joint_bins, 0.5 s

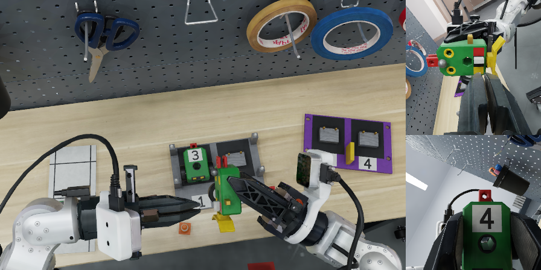R joints -16 -28 26 -6 91 16 38, 242 7 251, 50 79 36, 45 12 -88, 40. L joints -26 54 -22 2 -33 -35 -63, 215 60 240, 3 -99 -14, -90 3 -44, 3. Camera 107 55 787, 35 -3 -94, -10 -100 0

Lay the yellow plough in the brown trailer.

128 128 128 128 128 128 128 90 135 122 127 129 137 121 131 34
